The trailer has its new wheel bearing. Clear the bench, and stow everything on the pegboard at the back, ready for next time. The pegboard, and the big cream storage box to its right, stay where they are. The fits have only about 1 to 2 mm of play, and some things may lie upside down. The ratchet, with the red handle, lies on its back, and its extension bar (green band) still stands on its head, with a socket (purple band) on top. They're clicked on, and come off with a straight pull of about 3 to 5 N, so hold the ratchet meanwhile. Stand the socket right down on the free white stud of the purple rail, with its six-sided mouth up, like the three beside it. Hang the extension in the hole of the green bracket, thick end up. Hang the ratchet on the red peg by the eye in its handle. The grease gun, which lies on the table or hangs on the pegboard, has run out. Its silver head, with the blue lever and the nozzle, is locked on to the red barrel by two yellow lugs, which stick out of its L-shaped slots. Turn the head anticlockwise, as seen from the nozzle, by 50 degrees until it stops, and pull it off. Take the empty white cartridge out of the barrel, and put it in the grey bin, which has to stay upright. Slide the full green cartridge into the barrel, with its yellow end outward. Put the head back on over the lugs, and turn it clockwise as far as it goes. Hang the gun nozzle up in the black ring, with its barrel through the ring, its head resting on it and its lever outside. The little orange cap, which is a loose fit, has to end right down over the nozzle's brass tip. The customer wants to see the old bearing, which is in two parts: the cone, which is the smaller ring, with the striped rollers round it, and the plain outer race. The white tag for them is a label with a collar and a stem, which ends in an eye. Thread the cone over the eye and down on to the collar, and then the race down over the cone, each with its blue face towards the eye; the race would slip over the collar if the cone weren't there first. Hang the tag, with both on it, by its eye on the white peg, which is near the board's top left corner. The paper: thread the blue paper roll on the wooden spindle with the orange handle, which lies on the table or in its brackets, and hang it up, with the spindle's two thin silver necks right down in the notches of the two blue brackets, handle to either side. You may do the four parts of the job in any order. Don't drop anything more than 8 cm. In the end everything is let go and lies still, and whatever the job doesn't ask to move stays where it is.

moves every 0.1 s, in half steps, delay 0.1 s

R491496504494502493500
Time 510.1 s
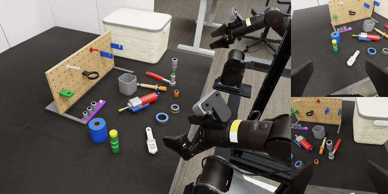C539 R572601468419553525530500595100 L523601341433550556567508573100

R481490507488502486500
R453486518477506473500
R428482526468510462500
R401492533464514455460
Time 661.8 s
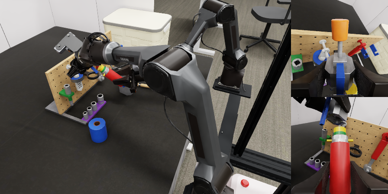C539 R469623424403521512509487599038 L445604424465557575560452564046

R482496451484520504490 L519494485502502493490
R491498473492510502490 L519490495
R495498487 L516488498
R497500488 L510482500505500503490
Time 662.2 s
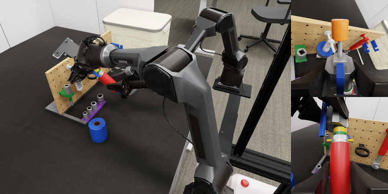C539 R466622420404520520519494598038 L448607422469559574559450564046

R497500488 L504476501505500505490
R497498486 L502474501505500505490
R497496486 L502474501505500505490
R497498488 L502474501505500505490
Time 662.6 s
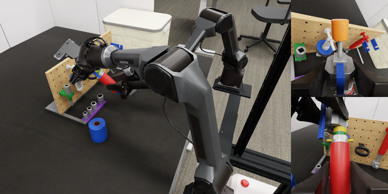C539 R466623419404520520519494598038 L448607422469559575559451564046

R499498494 L502474501505500503490
R499500496 L500478502
L500484502
L499490502
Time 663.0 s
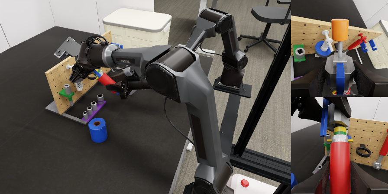C539 R466622419404520519519494598038 L449605422469558576560450563046

L499492502
L498494500
hold
hold
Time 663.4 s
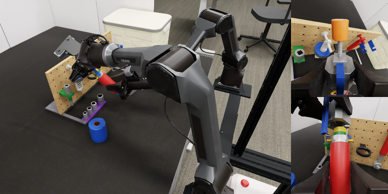C539 R466623419404520519519494598038 L449604422468557576560450562046

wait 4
L502504501
L505508503502498500490
L511516503
L516526504501498498490
L517530502
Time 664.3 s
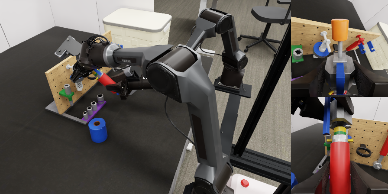C539 R466622419404520519518494598038 L450605423468556577559448562046

L516528500
L512520499
L508514498
L504508499
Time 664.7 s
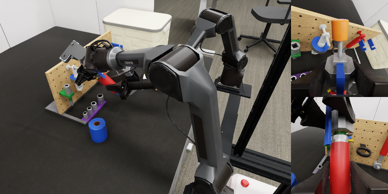C539 R466622419404520519518494598038 L452607423468556577558447562046

L501508498
L501508498
L501508498
L501508498
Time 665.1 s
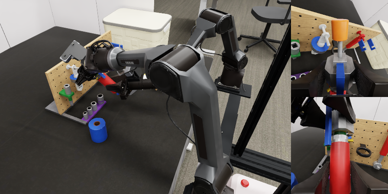C539 R466622419404520519518494598038 L452608423468556577558448562046

L502508500
L502506500
hold
hold
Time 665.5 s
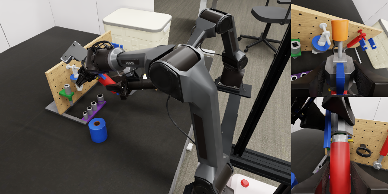C539 R466622419404520519518494598038 L453608423468556576559449562046

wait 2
L500502500
L502504500
L506508499498498500490
L510510500
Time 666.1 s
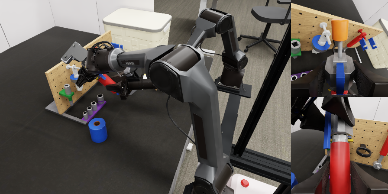C539 R466623419404520519518494598038 L453609422468556576559449563046

L512512499
L512514499
L508510498
L506506499
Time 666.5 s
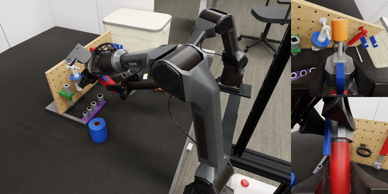C539 R466623419404520519518494598038 L455611422467557576558449563046

L504506499
L502504500
hold
hold
